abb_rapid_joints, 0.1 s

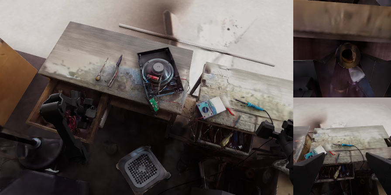R joints -1 69 75 -44 0 1, 354 -403 300, 79 0 -62, -1 -100 -1, 86. L joints 30 118 42 -13 15 114, 249 495 -108, 13 -22 -97, -99 -12 -11, 42. Camera -11 41 1062, 39 12 -91, 31 -95 0
T_ROB_R: MoveAbsJ [-0.6,69.4,74.8,-43.5,-0.2,0.7], vmax, fine, tool0;
T_ROB_R: g_MoveTo 86.0;
T_ROB_L: MoveAbsJ [30.3,118.2,41.9,-13.4,14.7,114.0], vmax, fine, tool0;
T_ROB_L: g_MoveTo 42.1;

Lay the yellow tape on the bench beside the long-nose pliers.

T_ROB_L: MoveAbsJ [30.3,113.0,42.7,-19.5,14.7,113.9], vmax, fine, tool0;
T_ROB_L: g_MoveTo 35.9;
